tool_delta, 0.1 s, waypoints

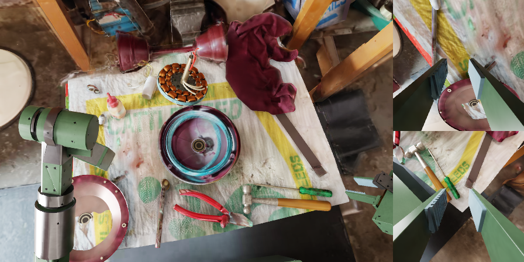R 387 614 92, -34 90 27, 62 0 78, 33. L -236 670 178, -4 99 10, 93 8 -37, 33. Camera 743, 4 94 34, 100 -4 0

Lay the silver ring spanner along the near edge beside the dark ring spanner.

R498501501499499500501 L509469496500500500499
